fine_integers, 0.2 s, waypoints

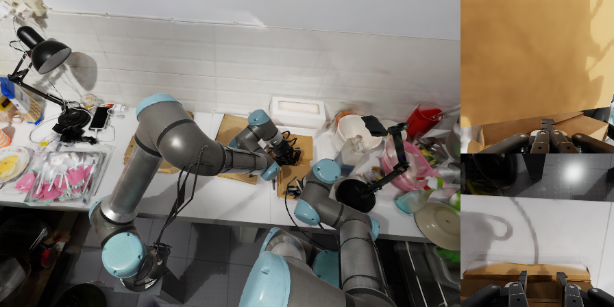R 307 -273 77, 20 0 -98, -1 100 0, 40. L 450 -264 68, -20 -63 -75, 16 -78 61, 0. Camera -165 -1 1015, 57 2 -82, 7 -100 2
30733,-27330,7731,-88,29356,10,3959,45026,-26359,6809,24431,1185,-3163,32

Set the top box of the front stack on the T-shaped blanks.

30892,-27355,8460,-91,29336,3,4003,45011,-26346,7561,24416,1179,-3175,0
